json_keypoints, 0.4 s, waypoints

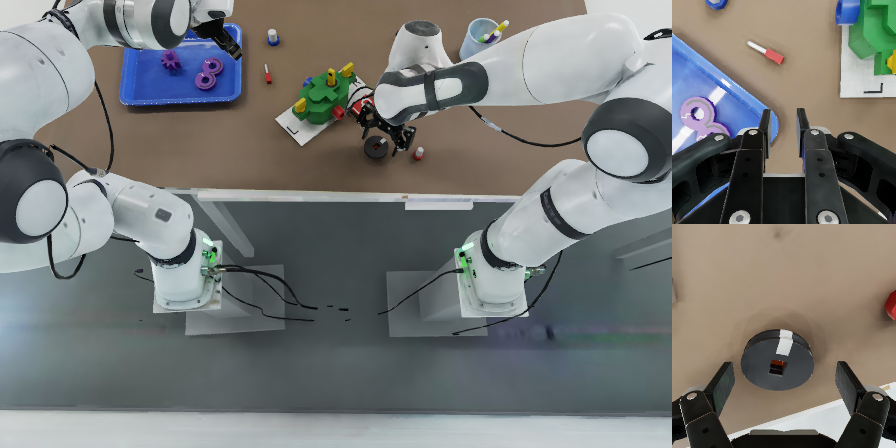R 253 -105 32, -22 15 -96, -54 -84 -1, 88. L 409 254 193, 19 -22 -96, -74 -67 0, 23. Camera -281 14 1001, 31 -1 -95, 1 -100 1
{"right": {"points": [278.9, -122.4, 148.0, 281.9, -59.4, 32.6, 223.3, -149.9, 32.0]}, "left": {"points": [385.8, 280.0, 307.8, 392.7, 239.5, 193.1, 424.6, 268.3, 192.9]}}

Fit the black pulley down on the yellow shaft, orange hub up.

{"right": {"points": [279.8, -115.8, 135.7, 282.7, -53.6, 19.7, 223.6, -144.4, 20.1]}, "left": {"points": [386.1, 279.7, 307.4, 392.8, 239.7, 192.5, 424.3, 268.0, 192.3]}}
